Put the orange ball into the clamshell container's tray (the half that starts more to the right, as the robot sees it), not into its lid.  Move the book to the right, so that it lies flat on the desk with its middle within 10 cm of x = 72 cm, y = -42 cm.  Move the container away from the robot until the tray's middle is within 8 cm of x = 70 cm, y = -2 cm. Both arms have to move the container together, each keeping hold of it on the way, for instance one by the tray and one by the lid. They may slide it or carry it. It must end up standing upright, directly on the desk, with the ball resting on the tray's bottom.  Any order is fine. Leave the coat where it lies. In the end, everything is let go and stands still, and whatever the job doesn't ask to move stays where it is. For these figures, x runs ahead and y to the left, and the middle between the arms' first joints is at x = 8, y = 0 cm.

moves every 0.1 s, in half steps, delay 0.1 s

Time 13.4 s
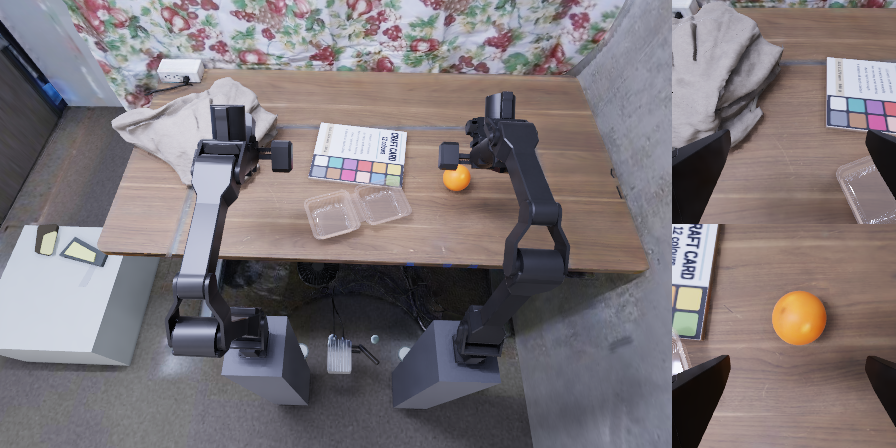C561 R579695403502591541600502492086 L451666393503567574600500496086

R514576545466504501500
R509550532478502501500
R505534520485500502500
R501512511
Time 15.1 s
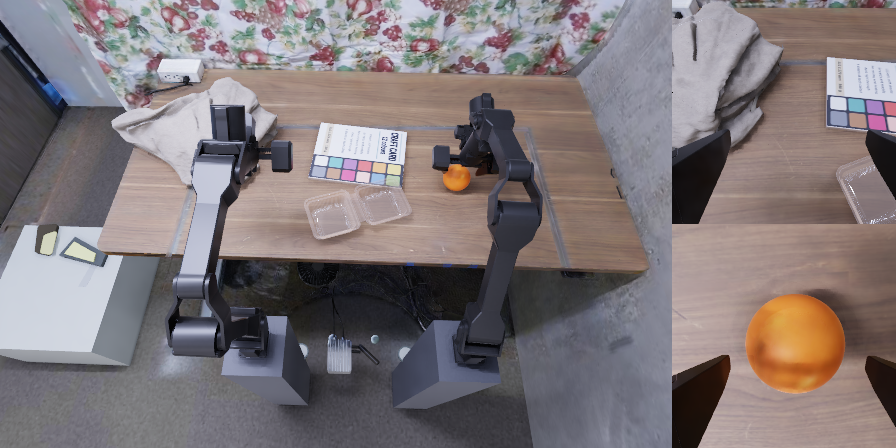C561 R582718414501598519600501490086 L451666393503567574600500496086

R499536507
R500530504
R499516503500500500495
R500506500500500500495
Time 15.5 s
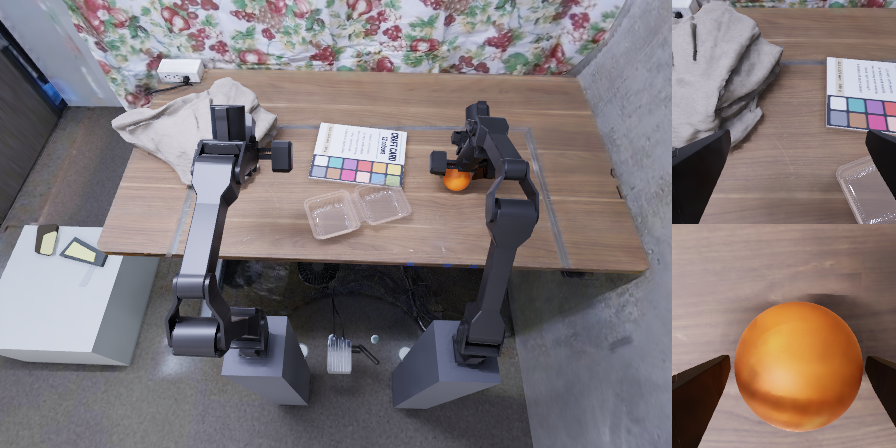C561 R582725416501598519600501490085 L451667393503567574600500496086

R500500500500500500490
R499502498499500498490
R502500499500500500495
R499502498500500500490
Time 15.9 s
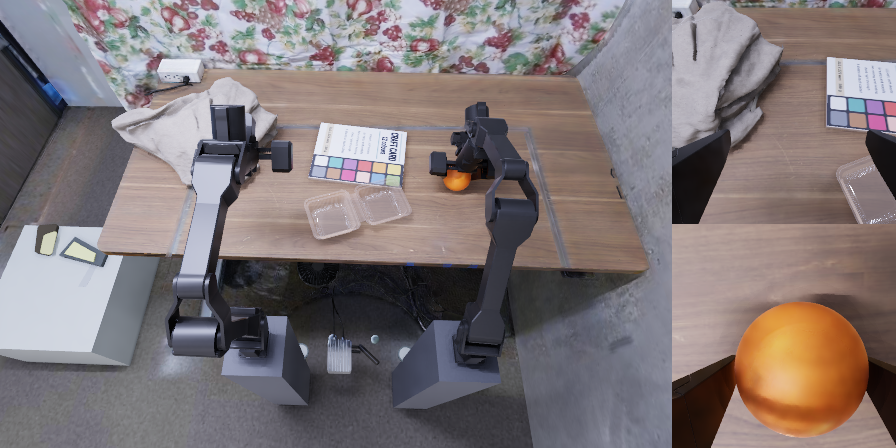C561 R582726416501598519600501490074 L451667393503567574600500496086

R499500498500500500495
R500498500500502500495
R500500500500500500490
R501498502500500500495
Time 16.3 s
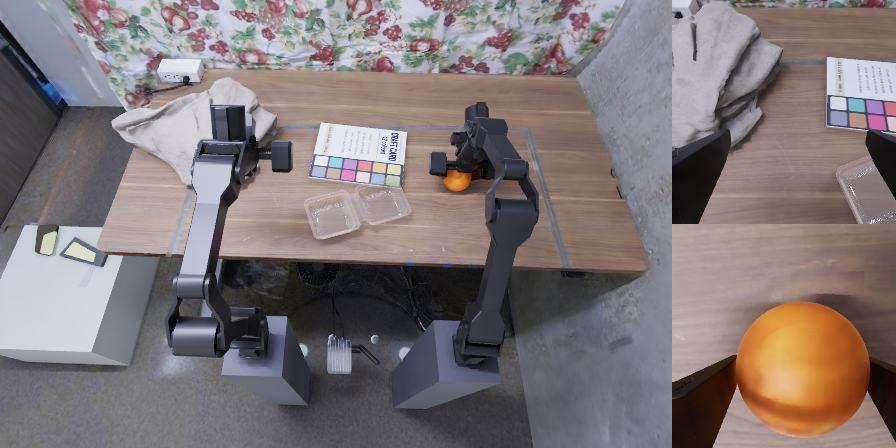C561 R582726416501598519600501490073 L451667393503567574600500496086

R500504500500500500495
R500500500500500500495
R499500498500500500505
hold
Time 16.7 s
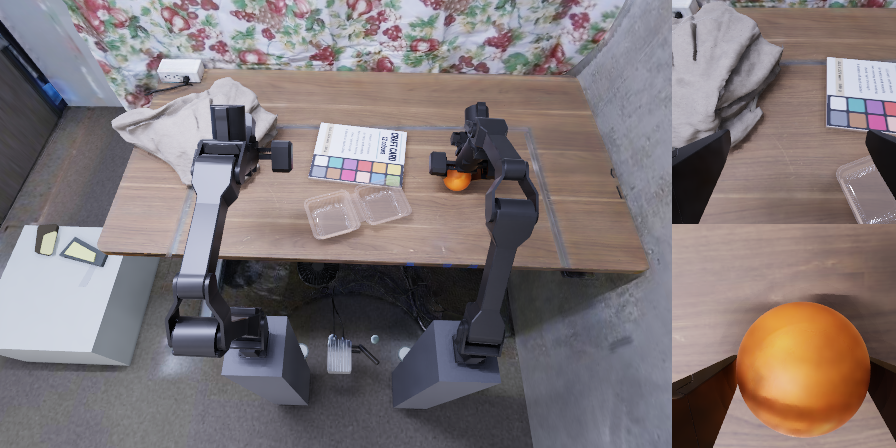C561 R582726416501598519600501490073 L451667393503567574600500496086

hold
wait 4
R500482500500494500500
R500462500500490500500
R478436494499478498500
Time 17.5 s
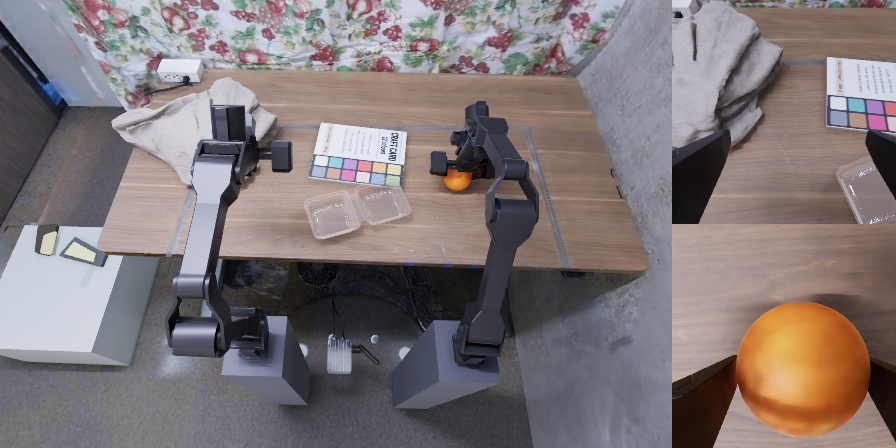C561 R582725416501598519600501491073 L451667393503567574600500496086

R457418485499468498500
R420426472497460499500
R392442462498456501500
R373474454498456501500
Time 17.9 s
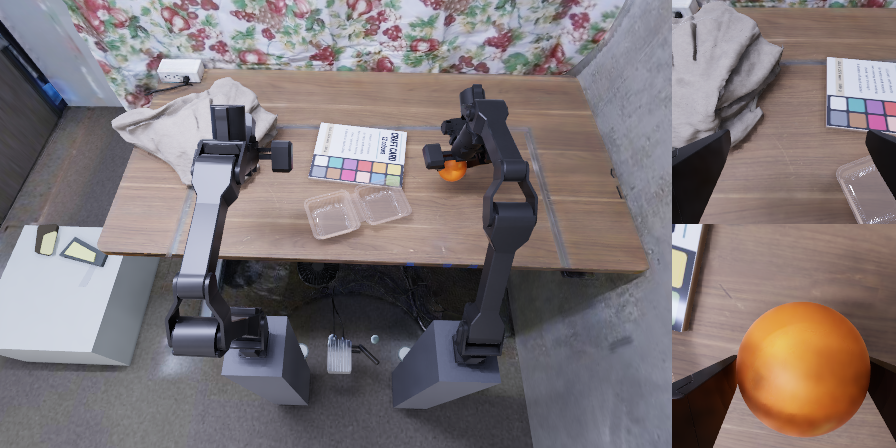C561 R571710412497598518599500515073 L451667393503567574600500496086

R371498453499456498500
R370510451497458499500
R371510453497458499500
R385506459498464501500
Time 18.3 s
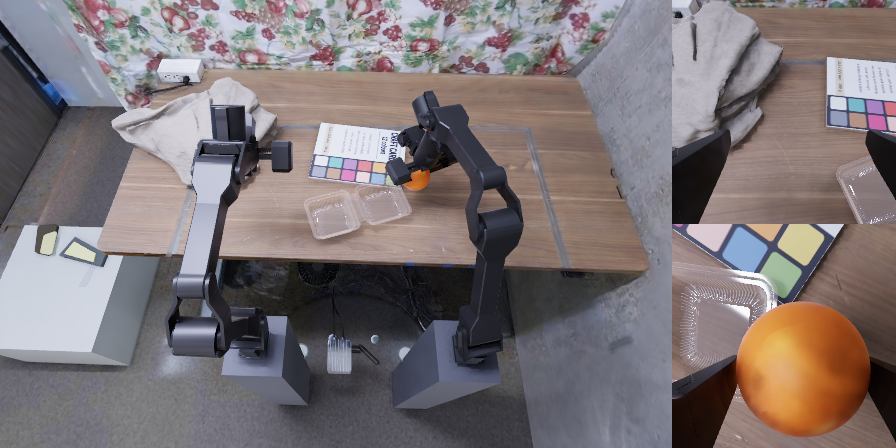C561 R545708403492599515590501544073 L451667393503567574600500496086

R402506463500468500500
R433502475500478500500
R456504483499484498500
R479502496500494500500
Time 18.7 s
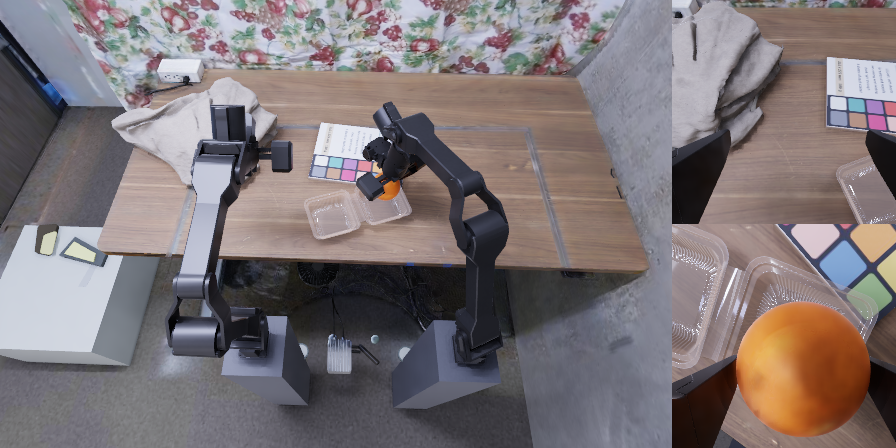C561 R528709397489599513580501560073 L451667393503567574600500496086

R495502498
hold
hold
hold
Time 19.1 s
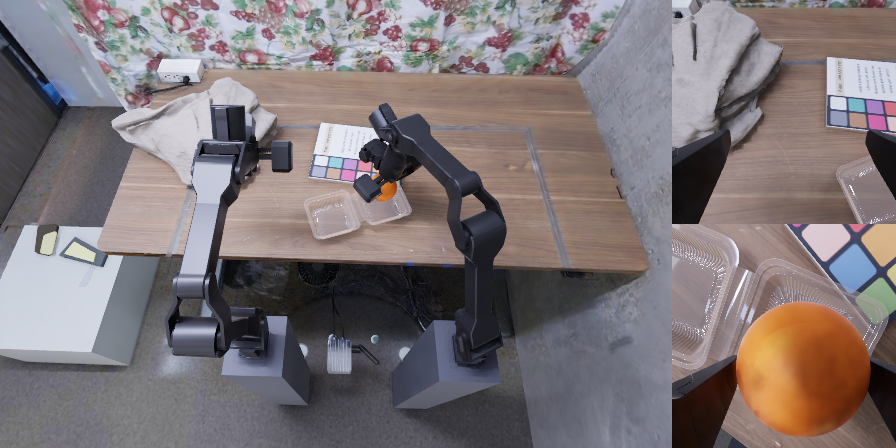C561 R526709396489599512579501562073 L451667393503567574600500496086

hold
R500514500
R501528502
R501550502
R502562503
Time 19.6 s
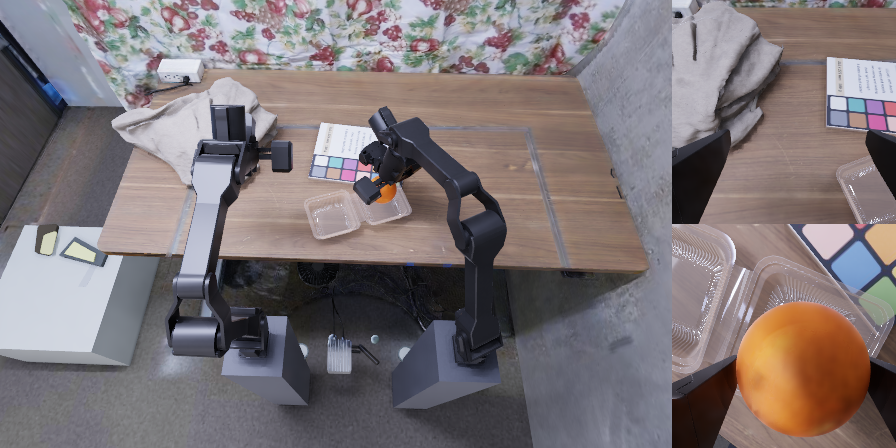C561 R526713396489599512579501562073 L451667393503567574600500496086

R501556502
R503544501
R502532499
R500528500
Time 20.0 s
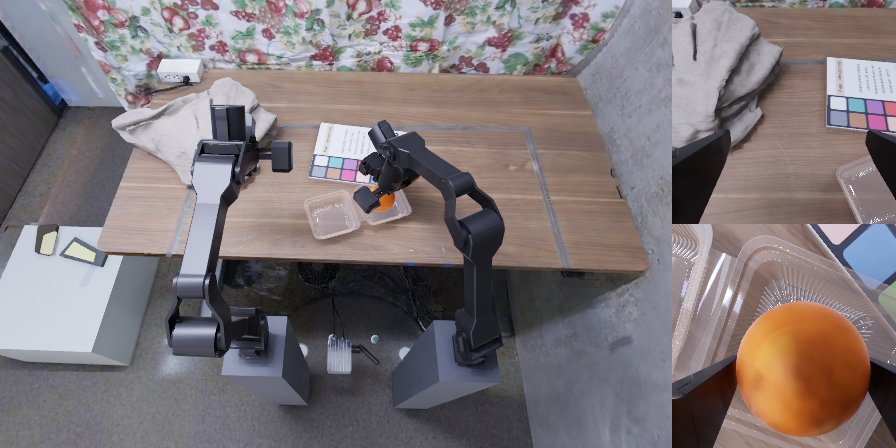C561 R526723396489599512579501562073 L451667393503567574600500496086

R500516500500500500514
R500506500500500500510
R499502498500500500505
hold
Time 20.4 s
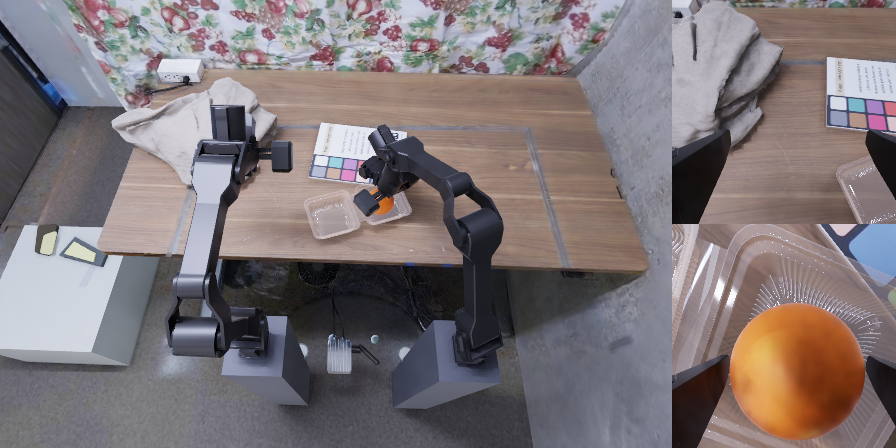C561 R527726396489599512579501562083 L451667393503567574600500496086

hold
hold
hold
hold
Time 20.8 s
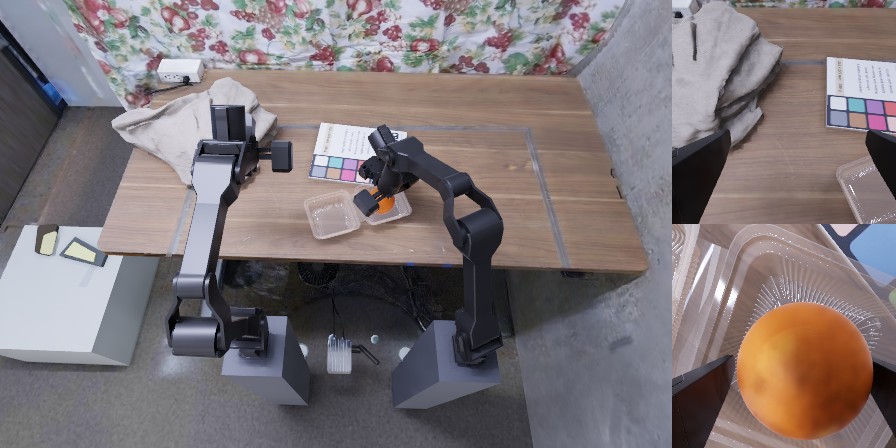C561 R526726396489599512579501562080 L451667393503567574600500496086

R502482499
R503464498
R496430500
R491406505504500503500
R446432535516502512495
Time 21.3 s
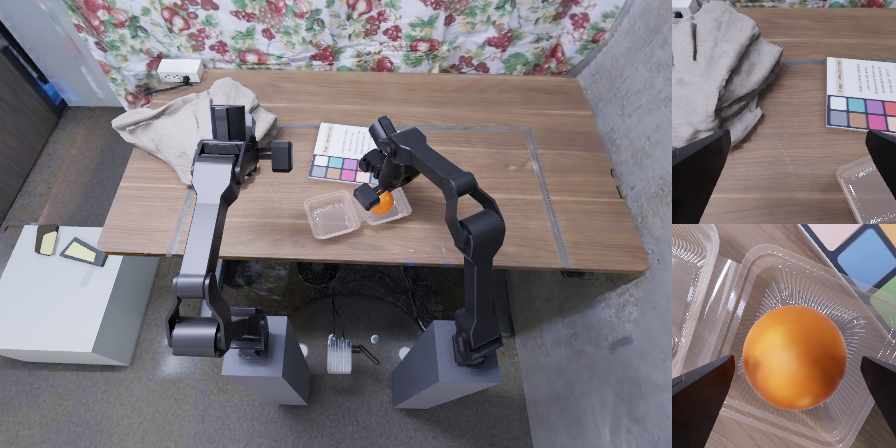C561 R526716396489599513578501562080 L451667393503567574600500496086

R403470564525502520495
R379494579530502525490
R382492580530502525490
R382494580532504524490
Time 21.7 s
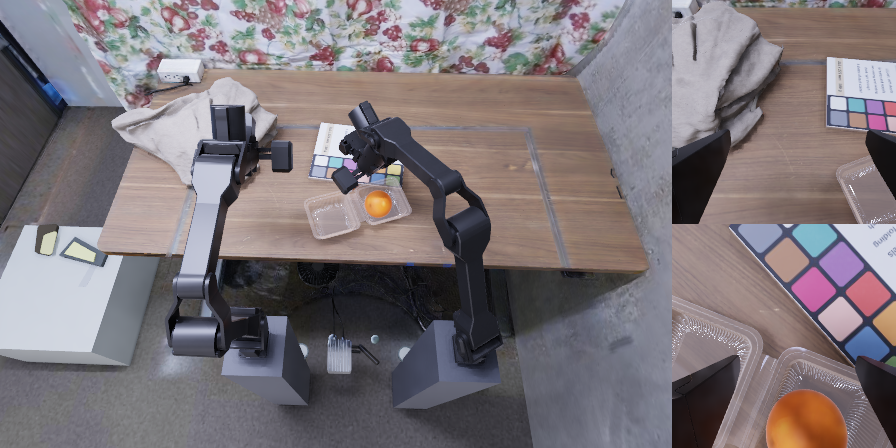C561 R511711406479594526579501561074 L451667393503567574600500496086

R382494580532504524490
R385510578530504525490
R386522575530502525490
R404534565528504521490
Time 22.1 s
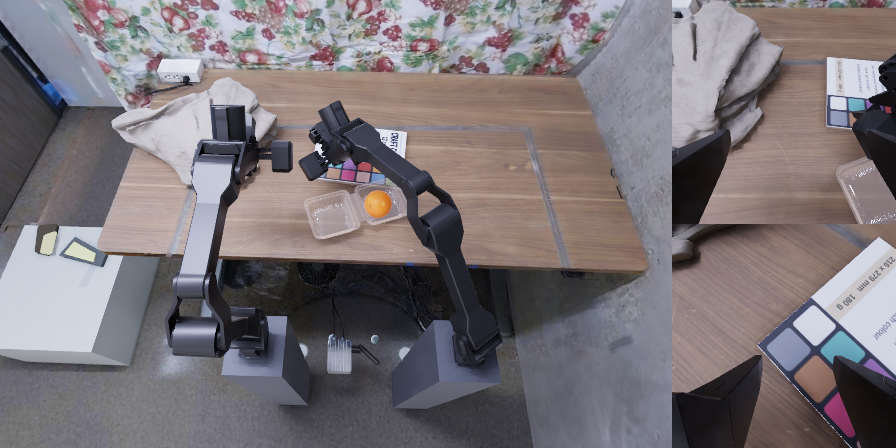C561 R487711422465582546580500560045 L451667393503567574600500496086

R420538554524504519490
R447532537517502514490
R465522524510500510490
R486508512505500504490
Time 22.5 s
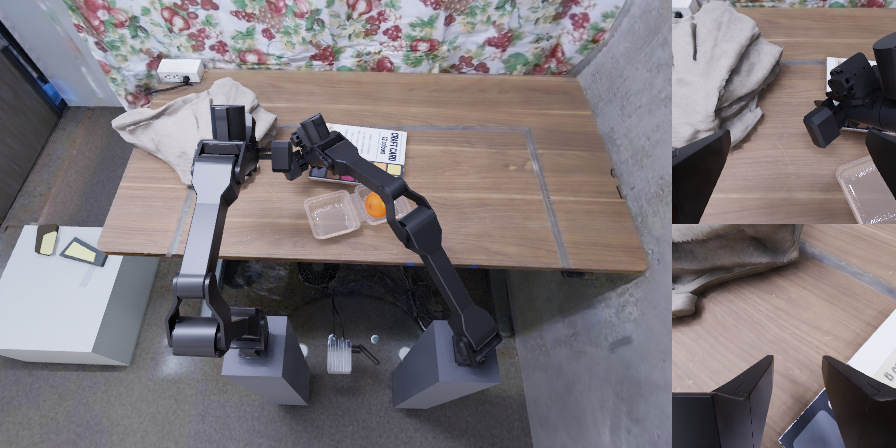C561 R470720433456567559581501559024 L451667393503567574600500496086

R495502503501500502491
R500498500500500500490
R500500500500500500495
R500498500500500500493
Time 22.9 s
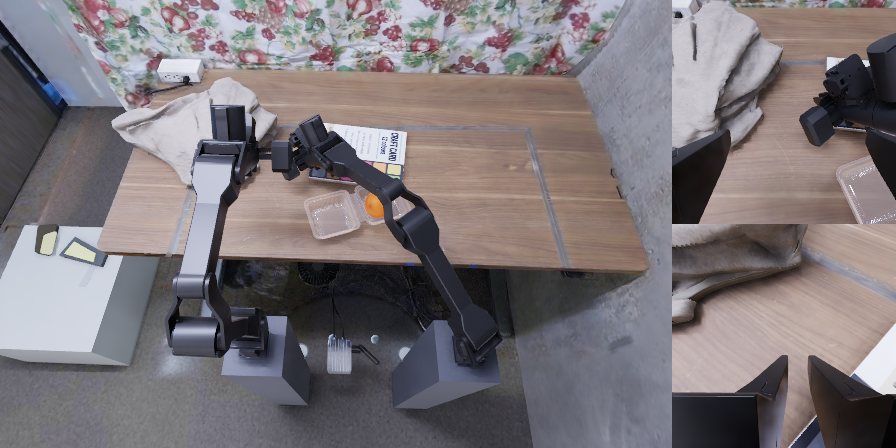C561 R469721434455566560581501559010 L451667393503567574600500496086

R498496501500500500495
R498498501
hold
hold
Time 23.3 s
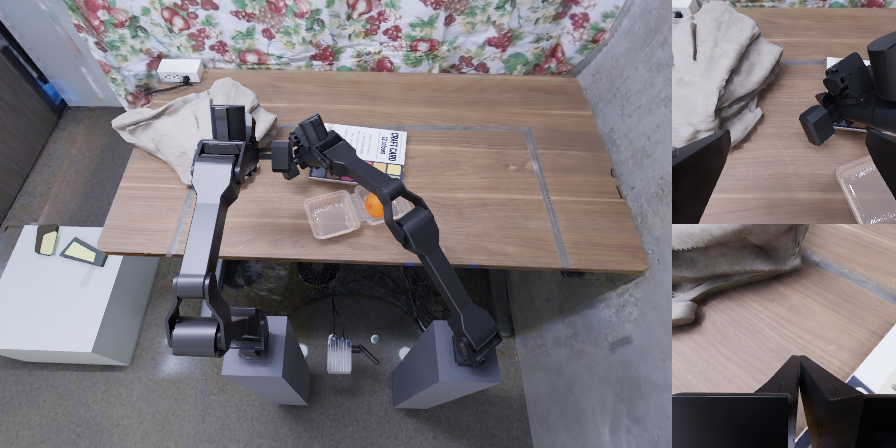C561 R469720435455566560581501559000 L451667393503567574600500496086

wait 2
R503518501
R503538498496500497500
R503548496
R503544498496502497500
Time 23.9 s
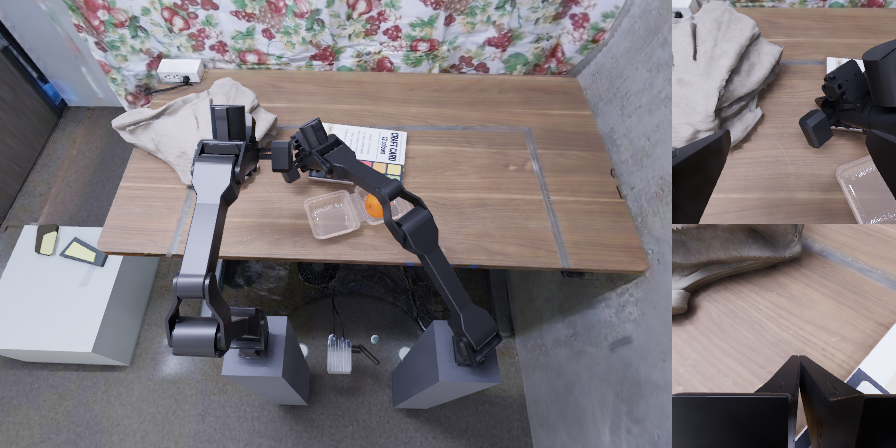C561 R470725434456567560581501559000 L451667393503567574600500496086

R509536495
R517524497499502498500
R528512500499502498500
R535504506499504498500
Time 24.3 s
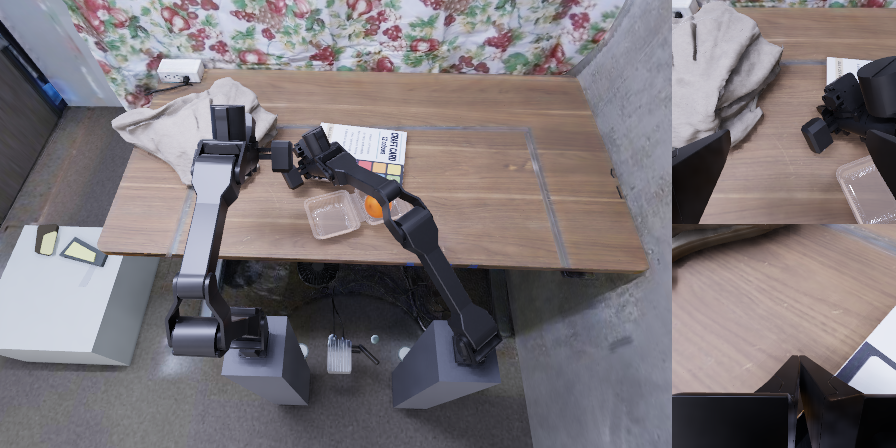C561 R472732433458569559582501557000 L451667393503567574600500496086

R546502513496506497500
R548502517495506498500
R567504525493510495500
R580506528489514492500
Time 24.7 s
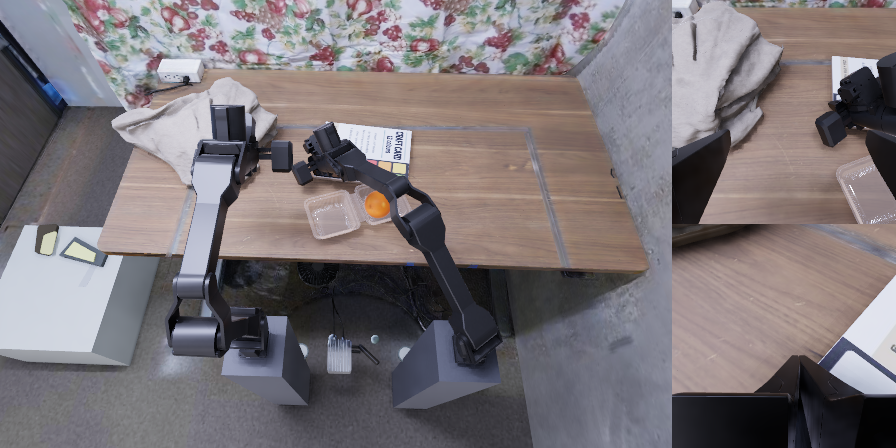C561 R480731436460570559584502554000 L451667393503567574600500496086

R587506529488516491500
R586506527489516492500
R588506526490516494500
R589506524491516496500
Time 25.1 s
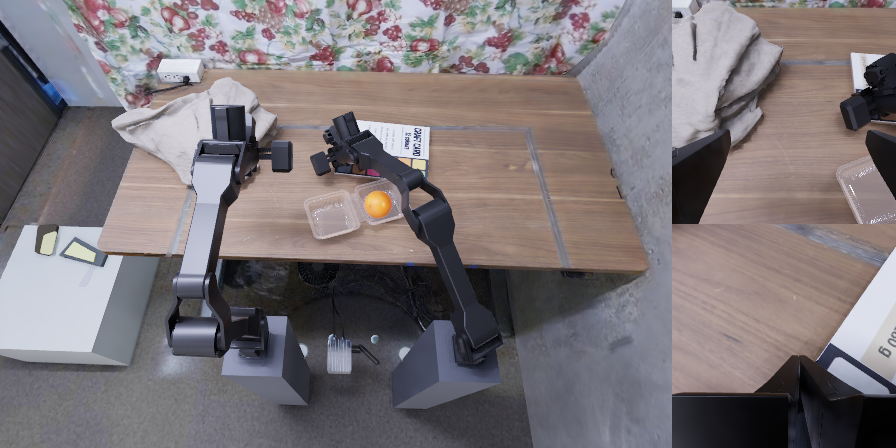C561 R496731442469576558589502545000 L451667393503567574600500496086

R588506522494516497500
R588506522494516497500
R586506518494514497500
R588504515493514495500
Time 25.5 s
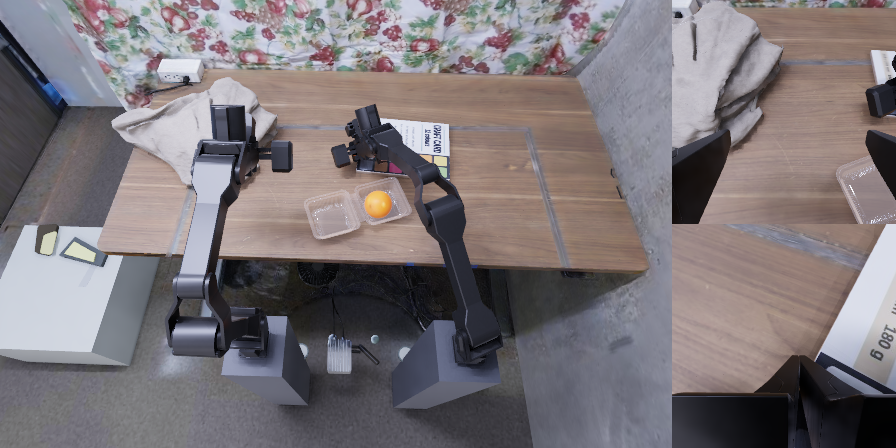C561 R511731446476578557593502537000 L451667393503567574600500496086

R590504514492516498500
R589504512492516498500
R587502513495516498500
R588502510494516497500
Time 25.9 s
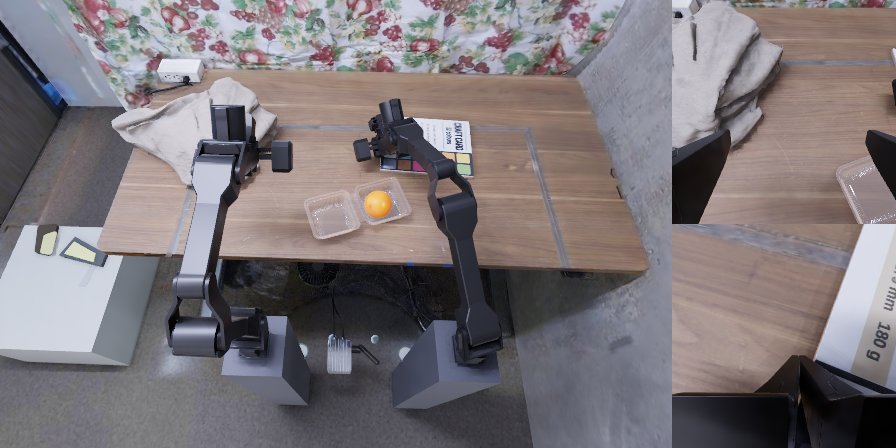C561 R531732449484582555597502526000 L451667393503567574600500496086

R588504506494516497500
R590504505492516498500
R589502503493516499500
R590500505495516498500
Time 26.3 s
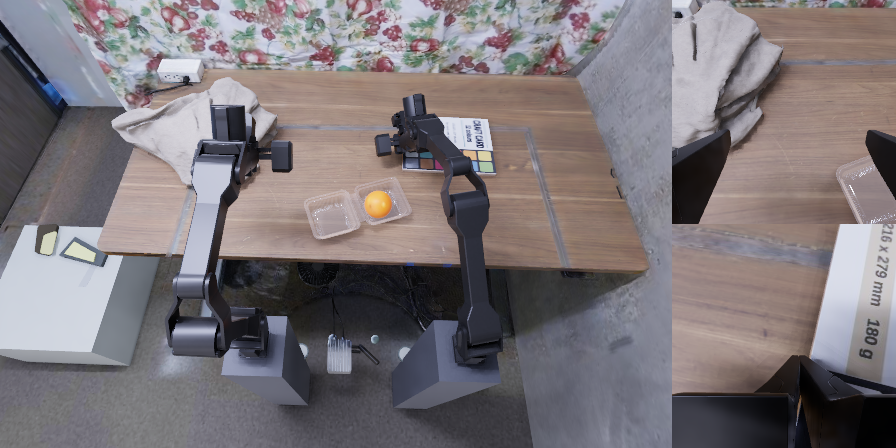C561 R548732451491584553599501515000 L451667393503567574600500496086

R590502500497516499500
R589502496497516499500
R588500497497516499500
R585500496497516499500
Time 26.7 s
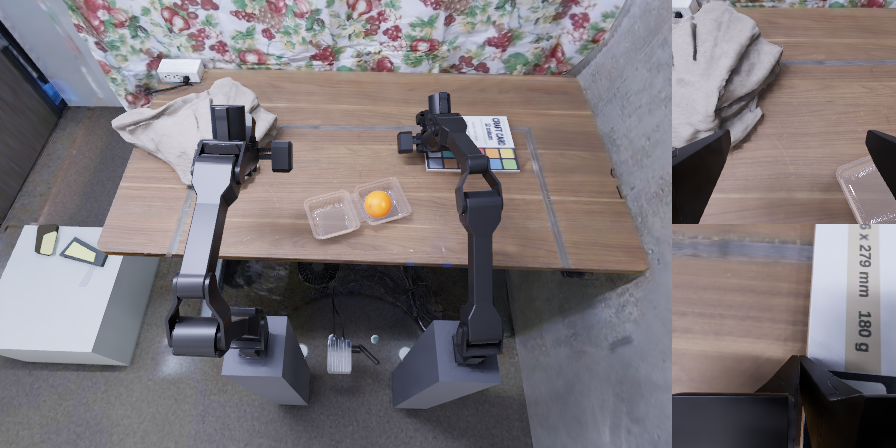C561 R565732451497586551600501504000 L451667393503567574600500496086

R565500498497512499500
R545500498498508501500
R522500499
R509502500
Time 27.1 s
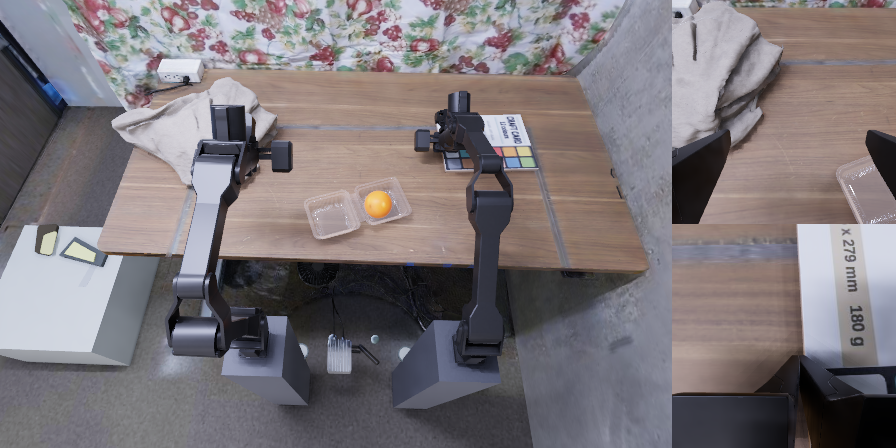C561 R576732450501587550600501496000 L451667393503567574600500496086

hold
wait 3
R495482498
R489468497500498504500
R477436483502492508500
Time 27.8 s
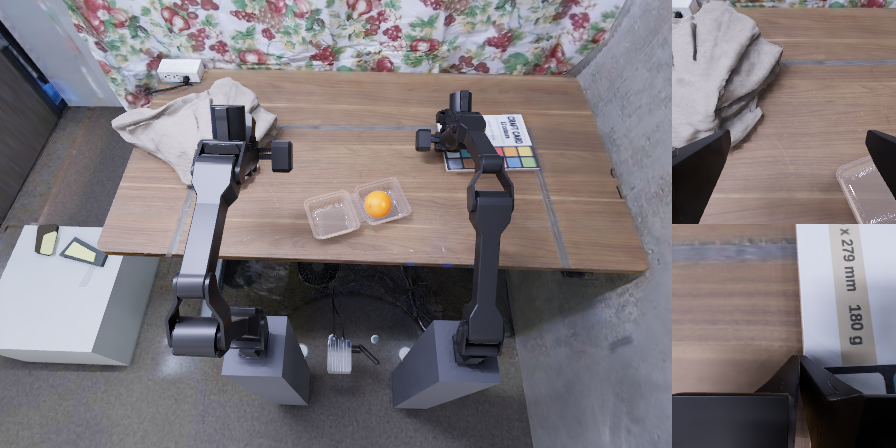C561 R577731450501587550600502496000 L451667393503567574600500496086

R470414471504488511500
R462406444504486516500 L509514492496498497494
R457404423505486518500 L522528486493496492494
R448440399504484519509 L541558475487490485484
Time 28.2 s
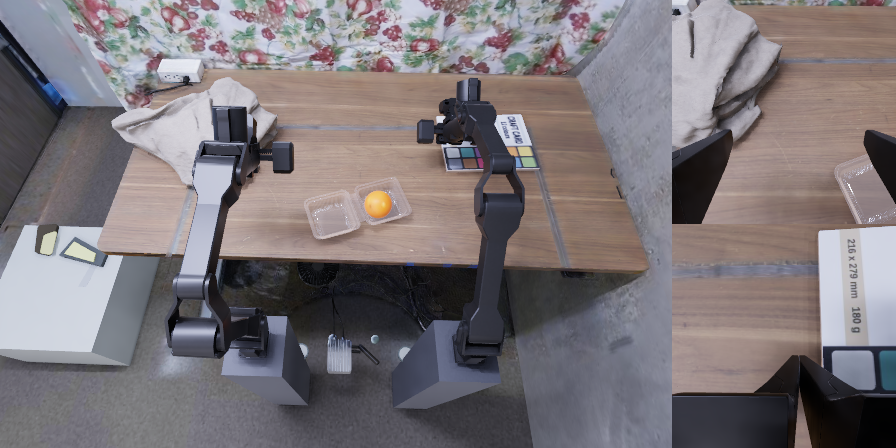C561 R572714442490585551599511502000 L453668392504568573600499496080

R442468384504484519509 L551576464482486480490
R438496377504484519515 L567596456477484476478
R440504376505486518507 L571604451474482473488
R441512377505486518513 L573612450473482472475
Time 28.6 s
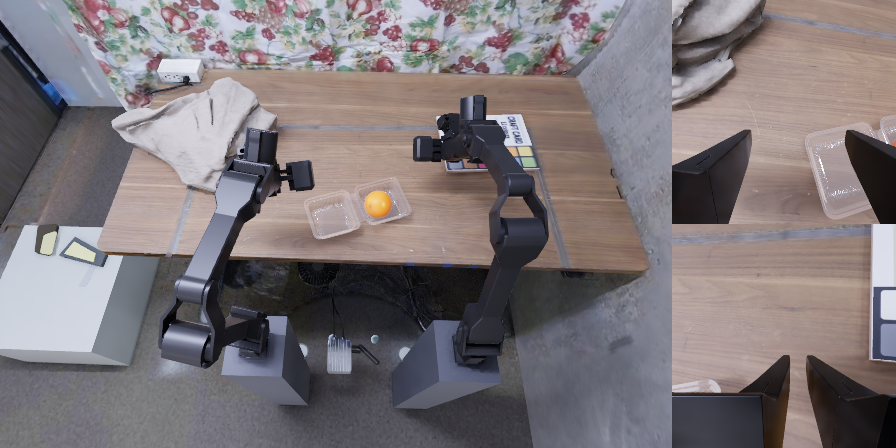C561 R561707419474581552597523513014 L464684384507576564599486507050

R441518377504486516508 L566614454474480473492
R449526396503488514507 L553606463477484476491
R458536413502488512500 L540594473481486479509
R473532444503492510500 L522568486485490485500
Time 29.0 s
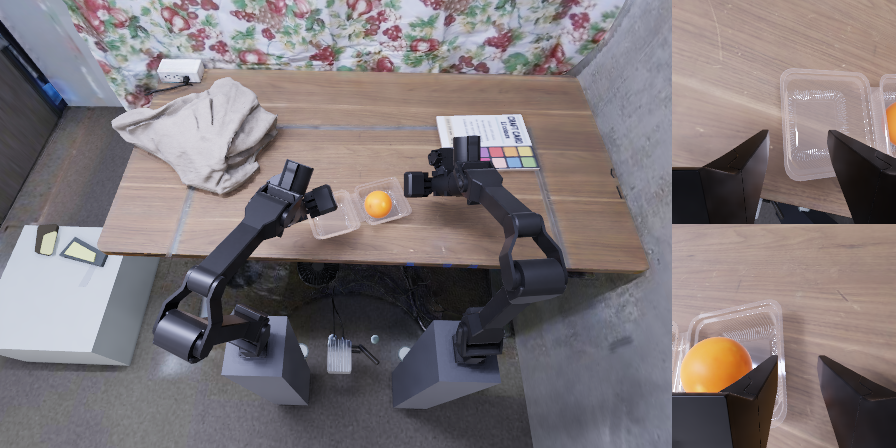C561 R551710399462577552593531521025 L475703376512584553594473522037

R482522464502494508500 L515548489490494490500
R490510483 L507520496495498496500
R494504494 L502508499
hold
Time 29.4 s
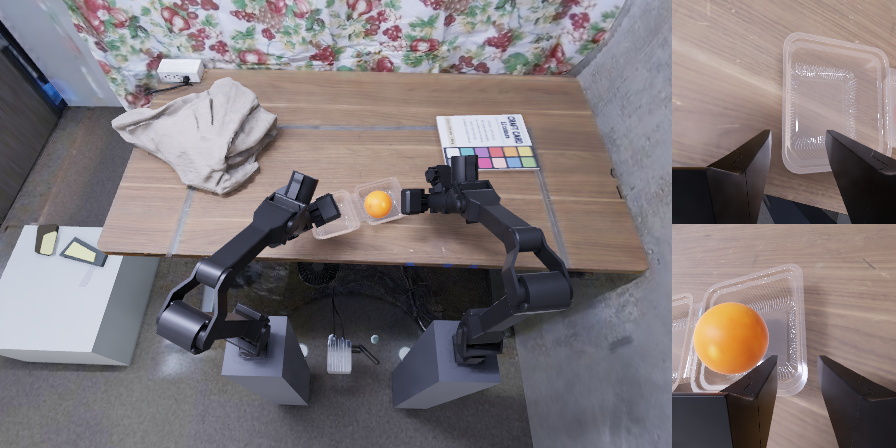C561 R547714390456574551590536525025 L479714373516587548590468528034

hold
hold
R491516509 L504520507
R485534518 L506538515
R480550522 L508556518
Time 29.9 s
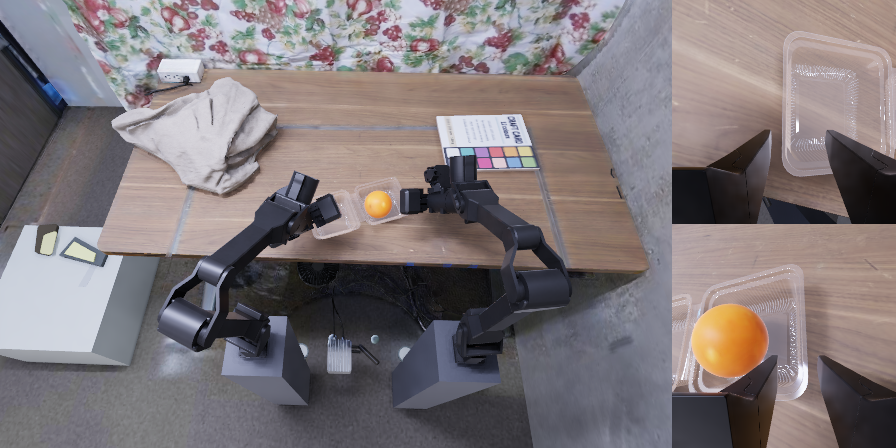C561 R546716392456574551590536525025 L479716374516587548590468528034

R478556526 L507562521
R482548521 L505556518
R486538517 L506542515
R491520509500500500495 L504522507500500500495
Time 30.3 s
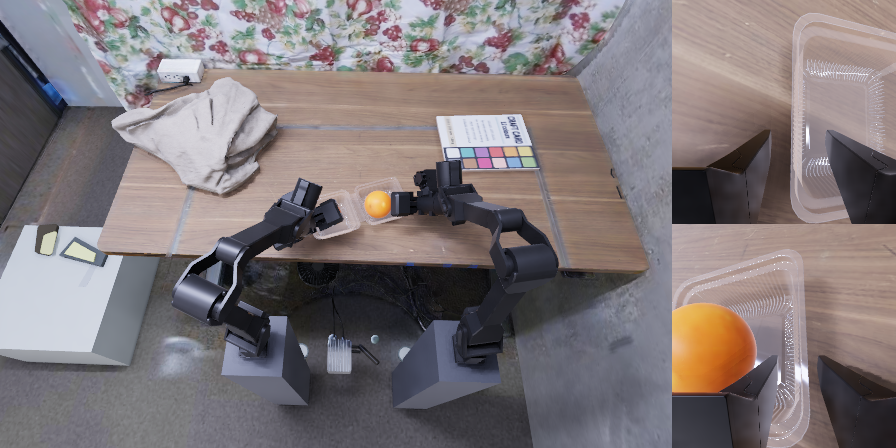C561 R543726396456574551590536525025 L480727378516587548590468529034

R497508502500500500495 L499508503500500500495
R497498499502500499490 L499502498500500500490
R500500500500500500491 L500500500500500500490
R500500500500500500491 L499502498500500500490
